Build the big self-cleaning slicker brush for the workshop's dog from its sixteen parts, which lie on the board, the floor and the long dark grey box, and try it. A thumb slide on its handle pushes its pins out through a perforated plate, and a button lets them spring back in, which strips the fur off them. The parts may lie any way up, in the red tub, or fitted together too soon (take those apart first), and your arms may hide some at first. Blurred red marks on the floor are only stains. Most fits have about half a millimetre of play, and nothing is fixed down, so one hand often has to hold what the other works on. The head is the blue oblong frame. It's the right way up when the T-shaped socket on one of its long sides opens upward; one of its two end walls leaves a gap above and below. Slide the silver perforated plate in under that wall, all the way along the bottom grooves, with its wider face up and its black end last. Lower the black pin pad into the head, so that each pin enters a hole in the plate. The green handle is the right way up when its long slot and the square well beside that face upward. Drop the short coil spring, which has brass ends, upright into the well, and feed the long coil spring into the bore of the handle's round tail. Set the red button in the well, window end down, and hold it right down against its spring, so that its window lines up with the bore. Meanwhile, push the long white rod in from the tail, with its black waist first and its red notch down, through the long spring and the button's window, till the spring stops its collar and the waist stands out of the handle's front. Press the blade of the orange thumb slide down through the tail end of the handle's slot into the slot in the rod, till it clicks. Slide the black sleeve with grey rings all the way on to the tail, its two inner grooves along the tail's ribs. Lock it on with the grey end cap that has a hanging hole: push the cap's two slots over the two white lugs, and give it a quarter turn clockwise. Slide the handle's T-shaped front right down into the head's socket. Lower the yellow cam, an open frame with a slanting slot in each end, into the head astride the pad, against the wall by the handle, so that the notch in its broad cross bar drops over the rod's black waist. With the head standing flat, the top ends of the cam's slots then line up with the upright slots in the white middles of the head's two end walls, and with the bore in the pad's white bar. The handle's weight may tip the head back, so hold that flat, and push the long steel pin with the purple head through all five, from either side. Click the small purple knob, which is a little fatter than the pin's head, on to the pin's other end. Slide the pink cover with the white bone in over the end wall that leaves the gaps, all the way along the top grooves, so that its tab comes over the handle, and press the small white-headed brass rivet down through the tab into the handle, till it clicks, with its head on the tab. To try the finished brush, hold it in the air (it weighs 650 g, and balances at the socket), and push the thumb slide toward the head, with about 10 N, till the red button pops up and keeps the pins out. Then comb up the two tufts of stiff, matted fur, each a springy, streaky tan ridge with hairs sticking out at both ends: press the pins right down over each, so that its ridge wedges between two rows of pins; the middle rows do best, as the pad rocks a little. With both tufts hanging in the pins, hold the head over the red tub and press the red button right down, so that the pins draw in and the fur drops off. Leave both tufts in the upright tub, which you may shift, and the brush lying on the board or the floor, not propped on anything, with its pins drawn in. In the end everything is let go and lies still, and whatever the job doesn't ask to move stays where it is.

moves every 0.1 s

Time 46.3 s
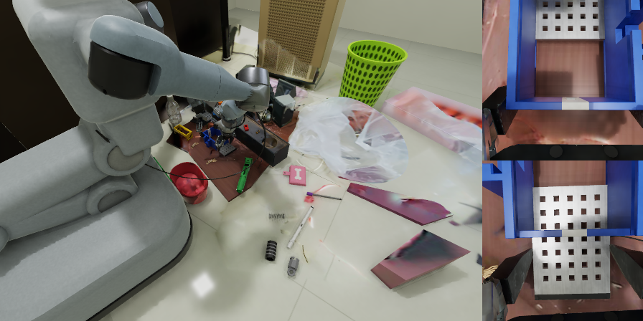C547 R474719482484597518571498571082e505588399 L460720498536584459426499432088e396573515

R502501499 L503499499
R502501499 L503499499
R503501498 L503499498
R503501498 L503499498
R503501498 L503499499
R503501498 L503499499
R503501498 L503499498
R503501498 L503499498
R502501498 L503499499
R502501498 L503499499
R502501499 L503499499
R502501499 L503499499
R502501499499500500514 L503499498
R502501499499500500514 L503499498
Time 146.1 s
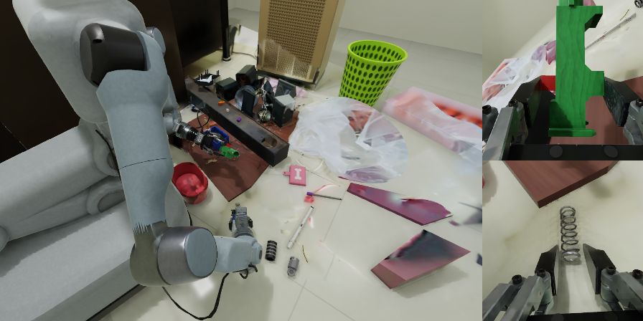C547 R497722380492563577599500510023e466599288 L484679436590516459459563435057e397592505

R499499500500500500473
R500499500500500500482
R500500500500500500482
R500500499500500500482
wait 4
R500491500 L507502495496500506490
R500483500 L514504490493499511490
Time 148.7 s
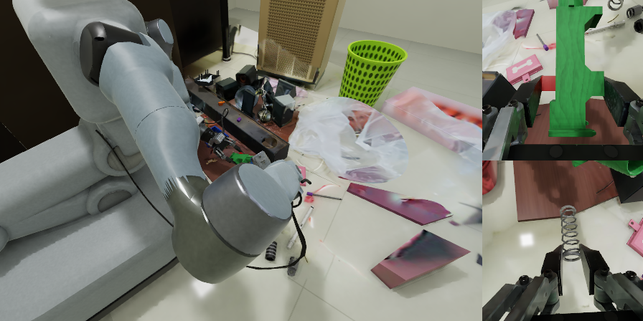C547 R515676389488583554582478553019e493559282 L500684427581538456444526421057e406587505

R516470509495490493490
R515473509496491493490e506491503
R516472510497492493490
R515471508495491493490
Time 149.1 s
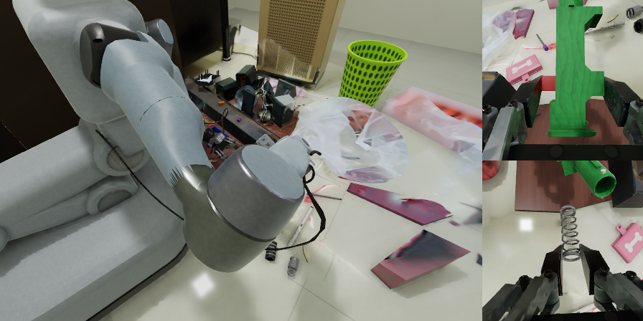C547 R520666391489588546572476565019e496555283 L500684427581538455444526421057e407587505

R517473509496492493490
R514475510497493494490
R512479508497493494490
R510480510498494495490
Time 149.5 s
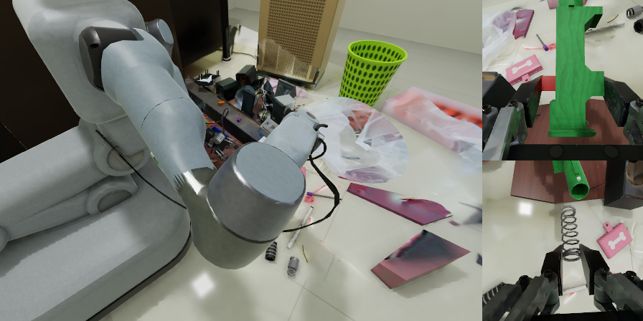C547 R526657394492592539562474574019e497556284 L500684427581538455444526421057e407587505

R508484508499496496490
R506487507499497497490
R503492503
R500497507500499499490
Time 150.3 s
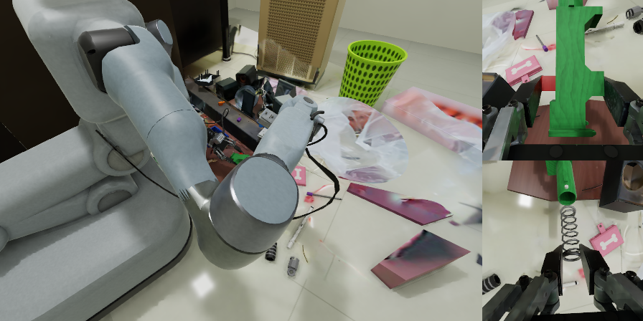C547 R526654398494593536557474578019e497565286 L500684426581538455444526421057e406587505

R496501507500499499490
R497500504
R499499503
hold
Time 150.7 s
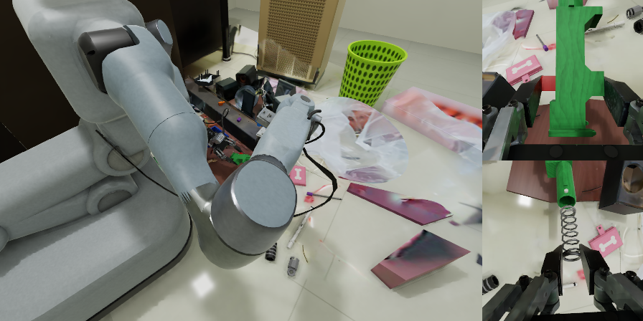C547 R525654399495593536556473578019e497567286 L500684427581538455444526421057e405587506

hold
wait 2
R498502502
R496503503
R496502503
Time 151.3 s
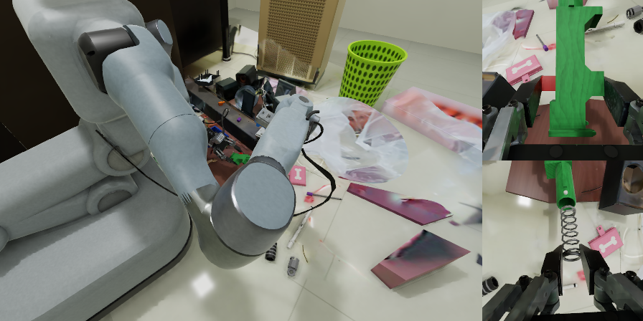C547 R525655400495593536556473578019e497568287 L500684427581538455444526421057e405587506

R496502503
R495503504
R495502503
R498500502
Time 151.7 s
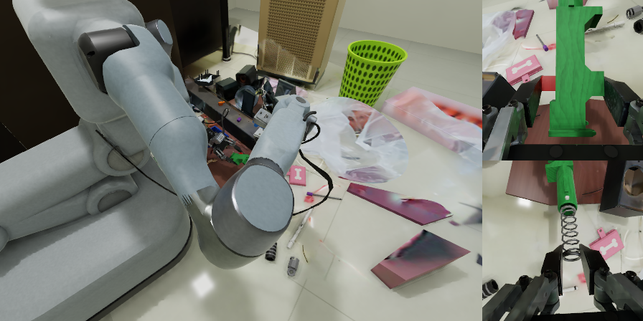C547 R524656401495593536556473578019e497570287 L500684427581538455444526421057e405587506

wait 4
R499501500
R499502500
R499502501
R498502502
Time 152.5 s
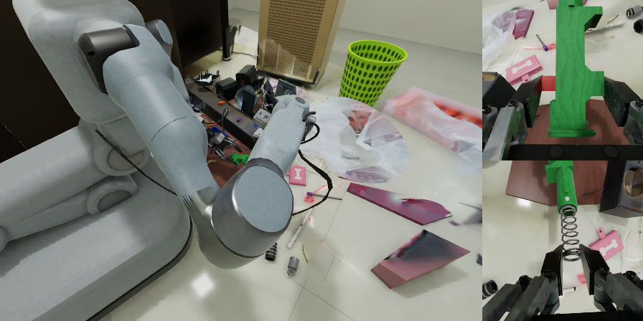C547 R523656401495593536556473578019e496570287 L500684427581538455444526421057e405587506

R499502502
R499501501
R500501500
hold
R500501501
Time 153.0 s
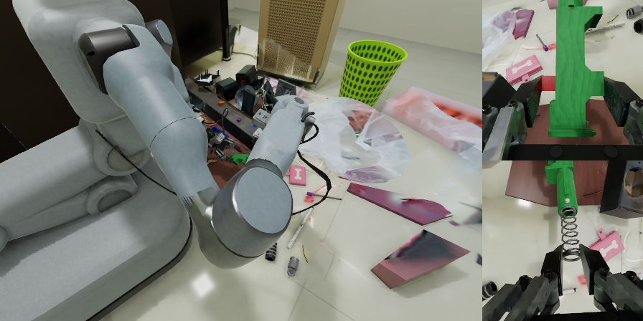C547 R523657402495593536556473578019e496571288 L500684427581538455444526421057e405587506

R501500501
R500499500
hold
R500499499
R499499499
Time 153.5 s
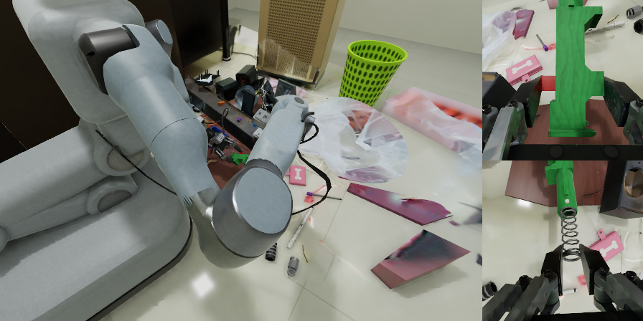C547 R523657402495593536556473578019e496571288 L500684427581538455444526421057e405587506

R499500499
R500501498
R499502500
R498502502
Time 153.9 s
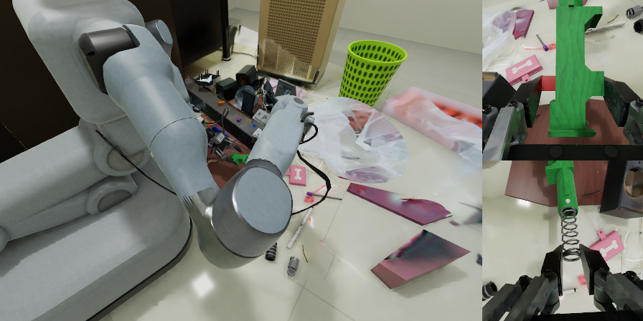C547 R523657402495593536556473578019e496571288 L500684427581538455444526421057e405587506

R497503503
R498502503
R499501502
hold
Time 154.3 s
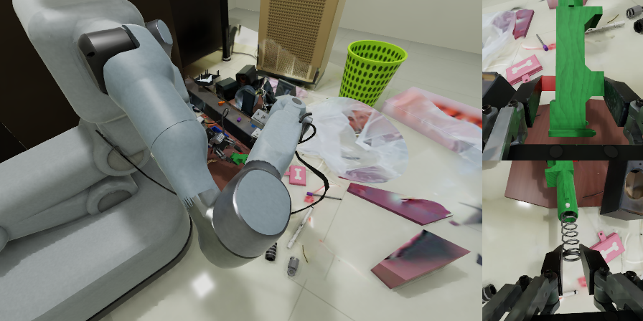C547 R522658403495593536556473578019e496573288 L500684427581538455444526421057e405587506

hold
hold
R497503503
R494506506
R492507508
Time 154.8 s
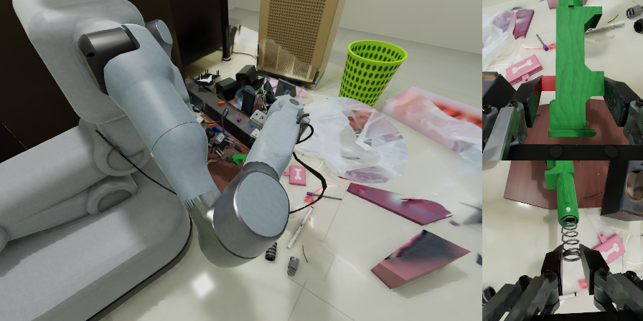C547 R521659404495593536556473578019e496575289 L500684427581538455444526421057e405587506

R492506507
R494504506
R496502503
R497502503
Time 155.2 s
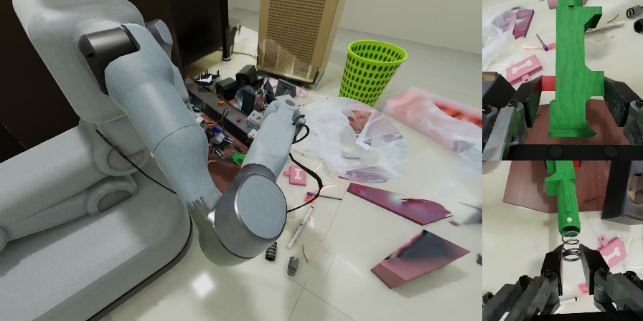C547 R519661406495593536556473578019e496578290 L500684427581538455444526421057e405587506

R496503504
R494503505
R495503504
R497501503
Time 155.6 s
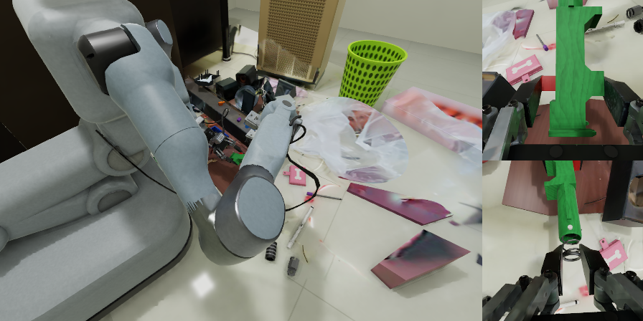C547 R517662407495593536556473578019e495580291 L500684427581538455444526421057e405587506

hold
hold
hold
R499500500500500500521
R499500500500500500521
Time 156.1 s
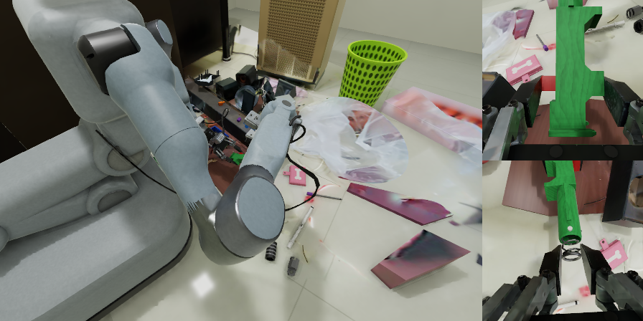C547 R517662407495593536556473578028e495581291 L500684427581538455444526421057e405587506

R500500500500500500517
R500500500500500500505
hold
hold
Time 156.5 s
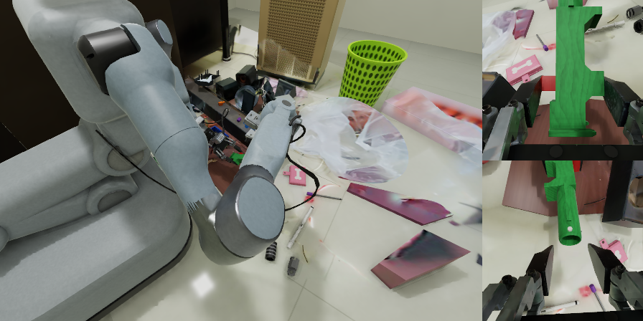C547 R517662408495593536556473578039e495579291 L500684427581538455444526421057e405587506

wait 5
R501486492501501500500
R503473484501503501500
R509490476500510501506
R510514474501516502506
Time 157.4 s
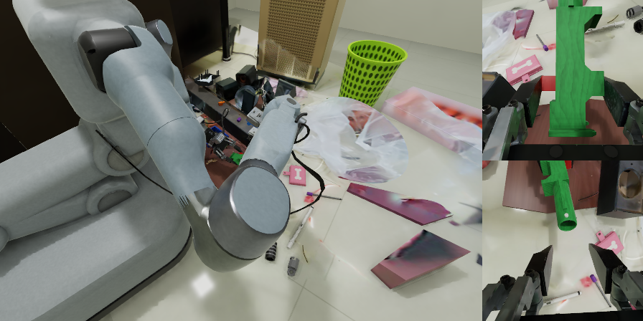C547 R520657402497592539565472571042e495568286 L500684427581538455444526421057e405587506

R507527469501517504505
R509528468501517504500
R506518478499510502500
R505518478499511502500
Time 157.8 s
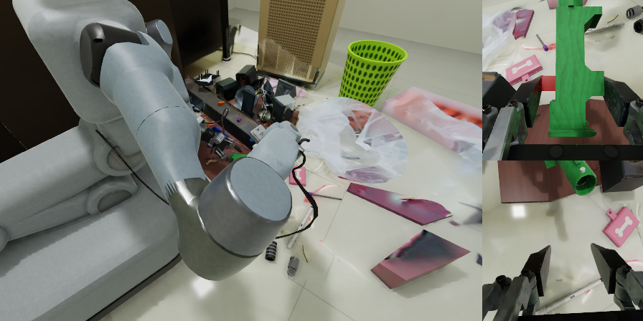C547 R524665393502591542579473555045e493559282 L500684427581538455444526421057e405587506

R509520478502516503500
R505518478499510503500
R506518479500510502500e490504494
R510520478502515503500e483510491
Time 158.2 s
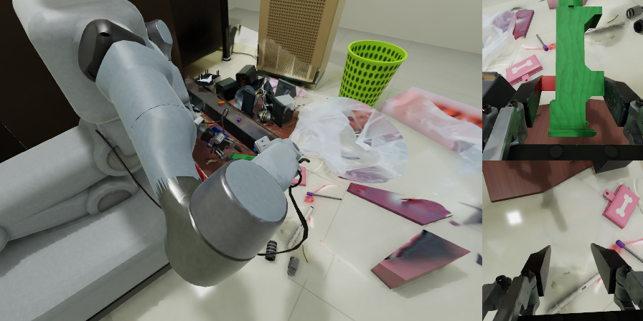C547 R527672385506590543589475539045e491558280 L500684427581538455444526421057e405587506

R504518480500511503500
R507516482501511502500
R510520479502516503500
R506517481501511503500
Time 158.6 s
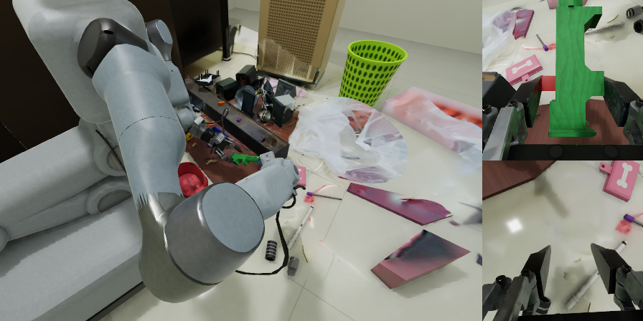C547 R530680377510590543595479522045e484563277 L500684427581538455444526421057e405587506

R507516482501511502500
R511520479502516502500
R505517481501511502500
R506517481501511502500
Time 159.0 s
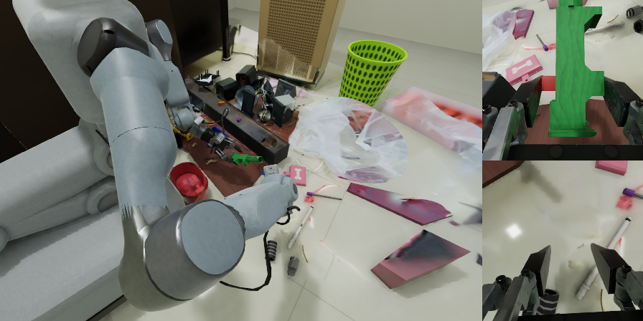C547 R534686370515589543598481505045e477568275 L500684427581538455444526421057e405587506

R510520478502515503500
R507516482501511503500
R508515482501511502500
R511520479502516502500
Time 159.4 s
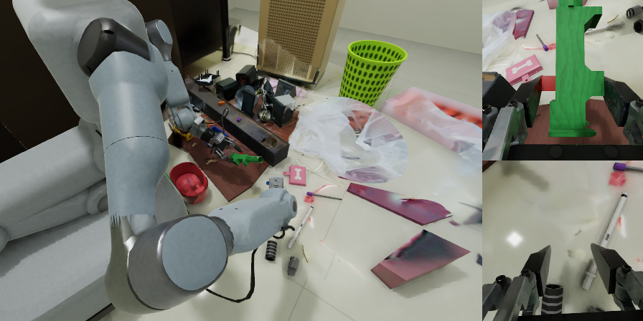C547 R537693362520588542598485486045e471573275 L500684427581538455444526421057e405587506

R507516482501511502500
R507515482501511502500
R511519479502516503500
R507516482501511502500
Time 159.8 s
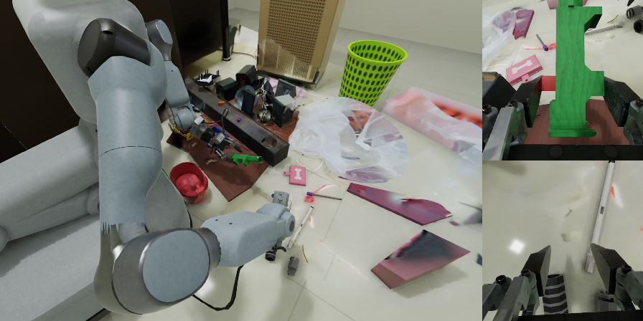C547 R540701353524588540594489468045e465580275 L500684427581538455444526421057e405587506

R508514484501509501500
R509514484502511502500
R508516482501512502500
R506509489500507501500
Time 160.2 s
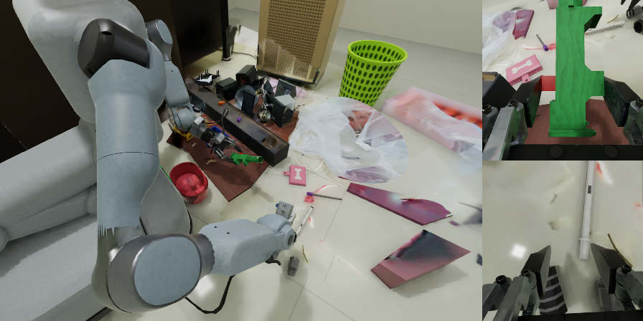C547 R542706347527588538589492455045e461584277 L500684427581538455444526421057e405587506

R505506492501506501500
R505507492501506501500
R504508490500506501500
R504506492500505500500
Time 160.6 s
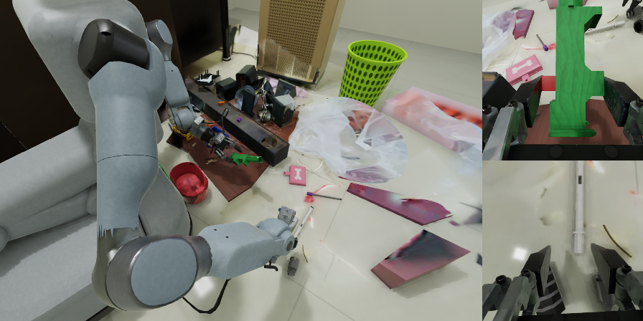C547 R543709344529589537586493449045e460587278 L500684427581538455444526421057e405587506

R504505493501504500500
R504505494501504501500
R504505494500504501500
R504505494500504500500
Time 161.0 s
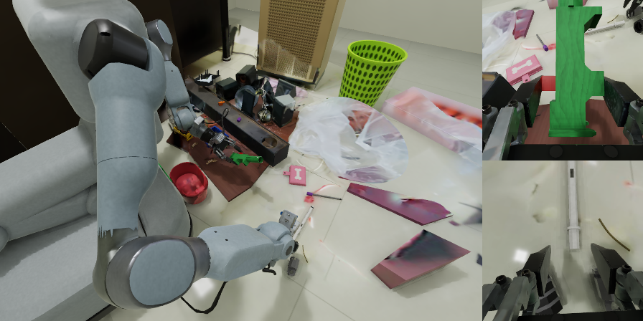C547 R544711342530589536583494444045e459588279 L500684427581538455444526421057e405587506

R503503495
R501501497
R502499499
hold
hold
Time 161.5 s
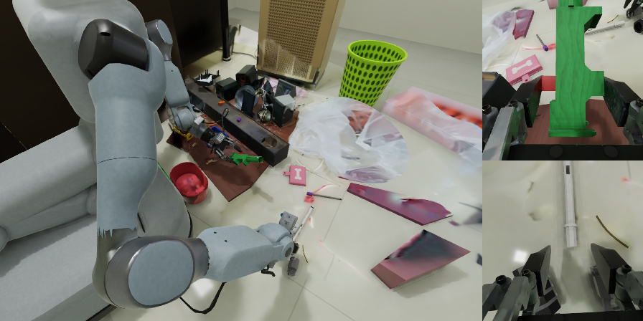C547 R545712341530589535582494443045e458589279 L500684427581538455444526421057e405587506

R503508500507500498483
R504516501512500495483
R500516495507501497488
R500514497504501499500
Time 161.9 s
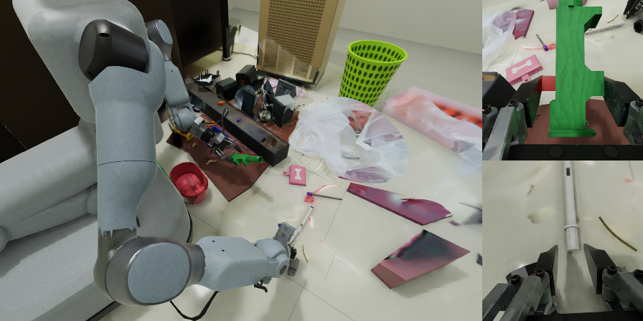C547 R546716341535582546582497443029e456594281 L500684427581538455444526421057e405587506

R505510502505500498500
R503512501505500498500
R502510499503501499500
R502508500
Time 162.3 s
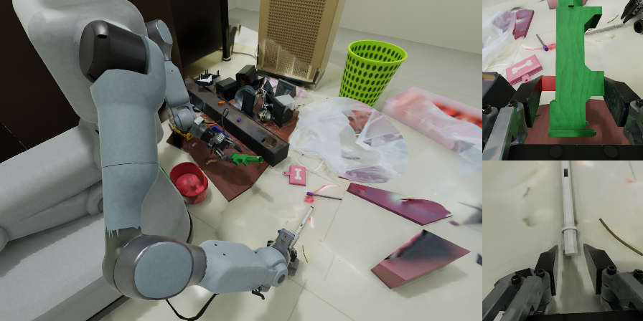C547 R547720342537579550581499442028e456598284 L500684427581538455444526421057e405587506

R503506503
R503506505
R502506504
R501505503
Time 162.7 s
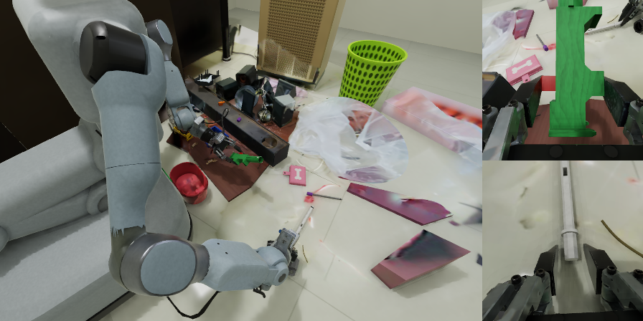C547 R548722343537578550581499442028e457600286 L500684427581538455444526421057e405587506

R501502501
R500501501
hold
hold
R500500500500499500472
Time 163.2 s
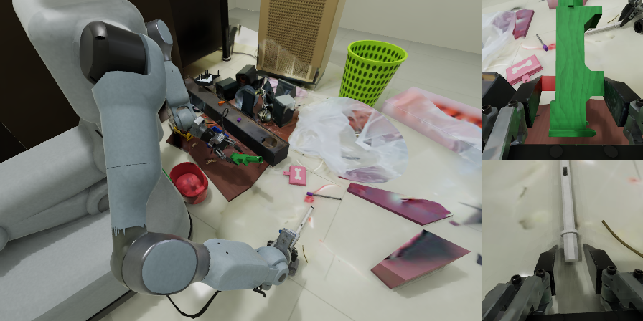C547 R548722344537578550581499442023e457600286 L500684427581538455444526421057e405587506

R500500500500499500472
R500500500500500499483
R500500499500500499487
R499500500500500500487
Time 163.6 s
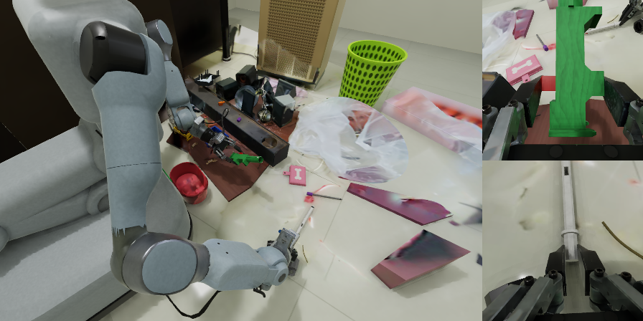C547 R548722344537578550582499442014e457600286 L500684427581538455444526421057e405587506

R499500499500500501487
hold
hold
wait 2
R501491499 L504501504506503497490
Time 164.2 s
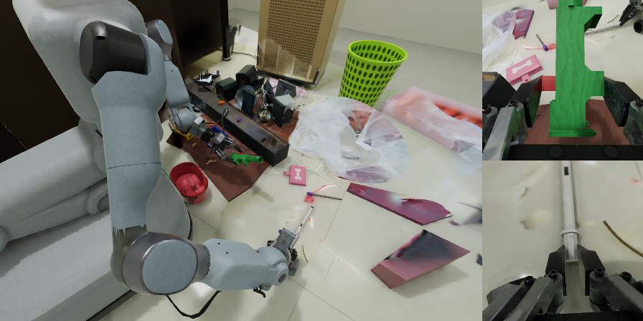C547 R548722343536578550581499442014e457599286 L500684427581538455444527422057e406587506

R501483499 L508501509512506494490
R498471501500497501490 L510502512513506493490
R494465501500495503490 L508502511512505493490
R495470501501495502490 L505502507509504495490
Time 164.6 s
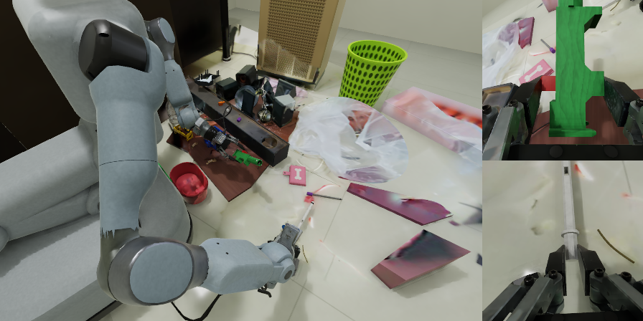C547 R547712343533579551583501444014e457593281 L503684429581538455442544432057e408586505

R490474501501491506490 L507502508510504495490
R483475499501487510490 L509502511513506493490
R487472498500486510490 L510502512514506492490
R484475497500486511490 L510503513514506493490
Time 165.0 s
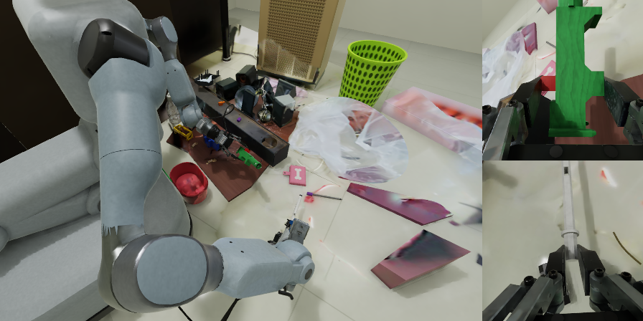C547 R541701344511582557591515461014e466581276 L506685432581538456442562447057e412584505

R484475497501486511490 L509503511514506493490
R485475495500486511490 L510502513514506492490
R485475495500486511490 L509502512514506492490
R485475496500486510490 L510503513514506492490
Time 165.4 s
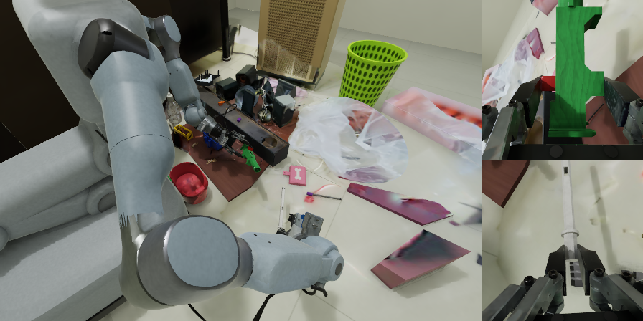C547 R534690343485581557593531481014e476572276 L509685436581538456446578467057e415582504

R486476496500487510490 L510502512514507493490
R486476497501487510490 L509502513514506493490
R493486498500492506490 L507501509508503495490
R495489499500493505490 L502502503
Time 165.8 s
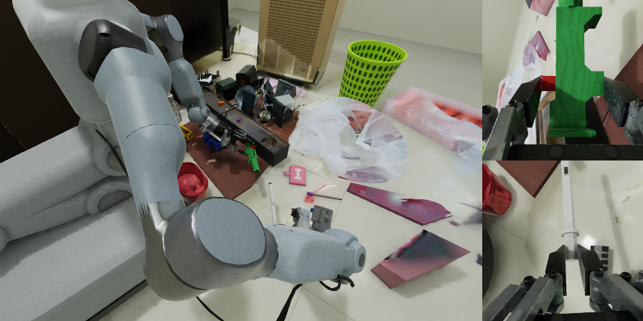C547 R528683343466577554590543495014e484567278 L511686439582538456451585482057e418581503

R490487499500492507490
R494486500500493505490
R496490500500495503490e513492505
R497496503500497502490e511493505
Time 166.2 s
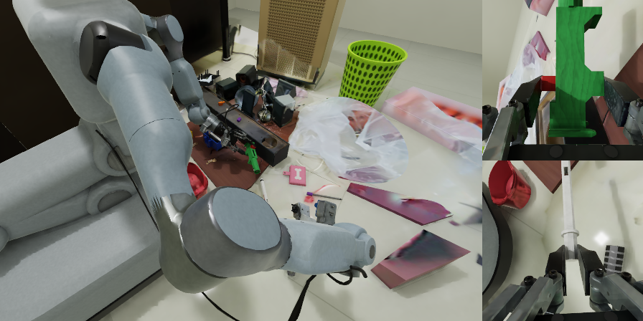C547 R526678343457574551587549503014e488566280 L511686439582538456451585483057e418582502

R497499506
R497499508500498501490 Le494502502
R497499508 Le494502502
R498499509501499501490 L501499502
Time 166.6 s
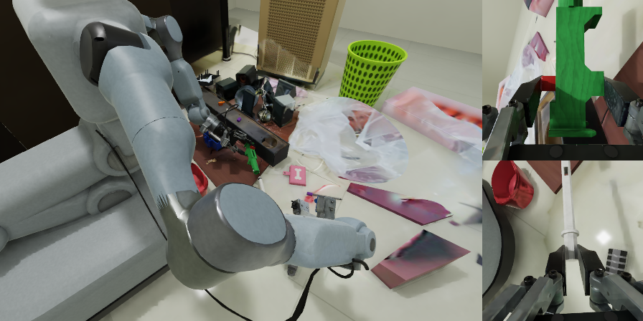C547 R525678346455574550587550505014e490565281 L511686438581538456451585483057e417582503

R496500509e507498503 L501499501
R498500507e508495503
R499499502
R499500501
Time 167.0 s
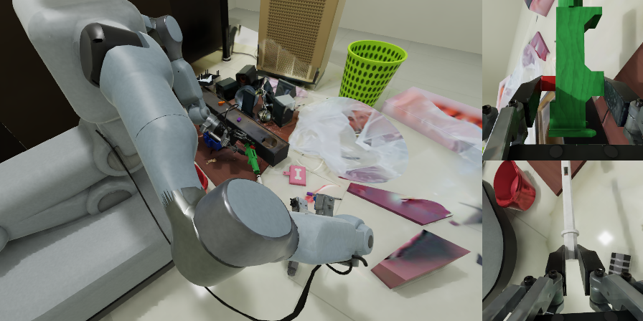C547 R524678348454573550586551505014e491565282 L511686438581538456451585483057e417582503

hold
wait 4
R499500506500499500490
R499501511
R498501514
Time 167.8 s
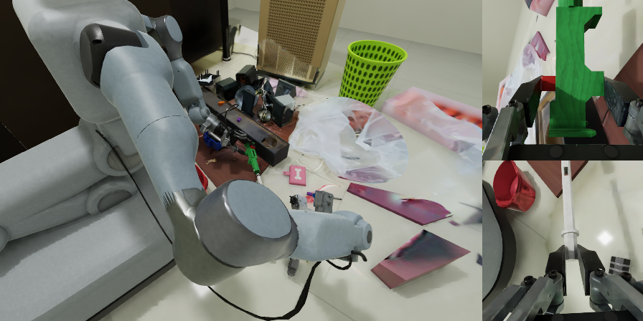C547 R524678350454574549586550506014e491566282 L511686438581538456451585483057e417582503

R498501512500499501490
R498501510
R499501510e505499503
R498502509e505497502
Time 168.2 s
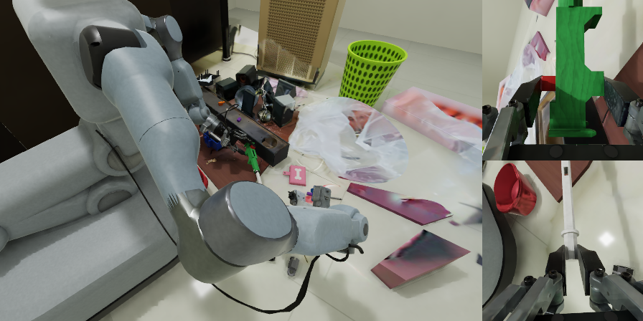C547 R524679355453573549586551506014e492568283 L511686438581538456451585483057e417582503

R498501507
R498501509
R498502509
R497502511
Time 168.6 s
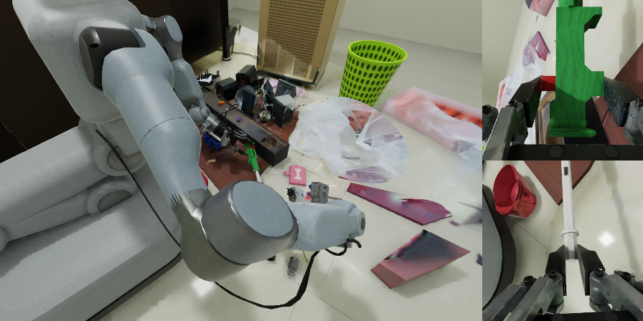C547 R523679358453573549586551506014e493568284 L511686438581538456451585483057e417582503

R498501510
R498501510e503500502
R498501509e503499502
R498501507
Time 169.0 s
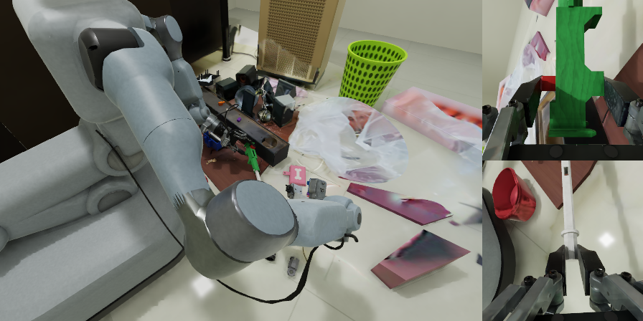C547 R523680361453573549586551506014e493569285 L511686438581538456451585483057e417582503

R498500507
R497501508
R498501506
R499500503
